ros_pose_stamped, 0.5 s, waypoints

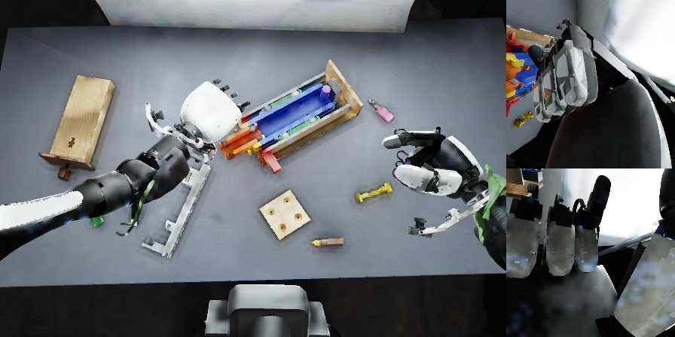R 374 -213 213, 31 75 59, -84 -7 54, 51, tips 38 110 71, 40 35 79, 25 72 4, 39 72 -9, 55 69 -26. L 486 89 75, -2 -43 -90, 74 -61 28, 67, tips 25 -116 73, 30 -26 75, 17 -69 6, 32 -69 -7, 46 -70 -20. Camera 155 8 867, 29 2 -96, 0 -100 -2
right_pose: {position: {x: 0.3744, y: -0.2127, z: 0.2127}, orientation: {x: -0.102, y: 0.444, z: 0.724, w: 0.518}}
right_gripper: {position: 0.0513}
right_thumb: {thumb_x: 0.0375, thumb_y: 0.1103, thumb_z: 0.0706}
right_index: {index_x: 0.0396, index_y: 0.0350, index_z: 0.0787}
right_middle: {middle_x: 0.0250, middle_y: 0.0723, middle_z: 0.0041}
right_ring: {ring_x: 0.0395, ring_y: 0.0723, ring_z: -0.0086}
right_little: {little_x: 0.0545, little_y: 0.0688, little_z: -0.0256}
left_pose: {position: {x: 0.4864, y: 0.0891, z: 0.0745}, orientation: {x: 0.893, y: 0.392, z: -0.097, w: 0.199}}
left_gripper: {position: 0.0666}
left_thumb: {thumb_x: 0.0252, thumb_y: -0.1163, thumb_z: 0.0725}
left_index: {index_x: 0.0304, index_y: -0.0265, index_z: 0.0750}
left_middle: {middle_x: 0.0175, middle_y: -0.0688, middle_z: 0.0059}
left_ring: {ring_x: 0.0316, ring_y: -0.0690, ring_z: -0.0074}
left_little: {little_x: 0.0459, little_y: -0.0697, little_z: -0.0204}

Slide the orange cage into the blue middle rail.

right_pose: {position: {x: 0.3746, y: -0.2127, z: 0.2126}, orientation: {x: -0.105, y: 0.443, z: 0.725, w: 0.517}}
right_gripper: {position: 0.0581}
right_thumb: {thumb_x: 0.0376, thumb_y: 0.1091, thumb_z: 0.0706}
right_index: {index_x: 0.0397, index_y: 0.0358, index_z: 0.0785}
left_pose: {position: {x: 0.5014, y: 0.0592, z: 0.0695}, orientation: {x: 0.893, y: 0.392, z: -0.096, w: 0.202}}
left_gripper: {position: 0.0735}
left_thumb: {thumb_x: 0.0253, thumb_y: -0.1161, thumb_z: 0.0725}
left_index: {index_x: 0.0304, index_y: -0.0267, index_z: 0.0749}
